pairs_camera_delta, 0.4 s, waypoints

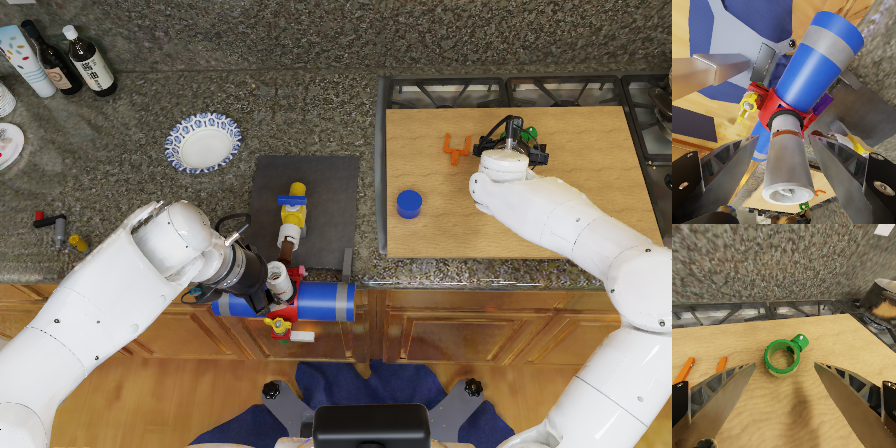R 387 -175 1123, 37 -36 86, 93 18 -32, 71. L -109 116 948, 35 31 88, -44 -78 45, 65. Camera 1031, -7 -48 -87

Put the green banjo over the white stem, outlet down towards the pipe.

R: rotation rx=+0.0 ry=-0.1 rz=-0.1 grip=+1 | L: position x=-13 y=-11 z=-28 rotation rx=+0.2 ry=-0.3 rz=+0.0 grip=-1
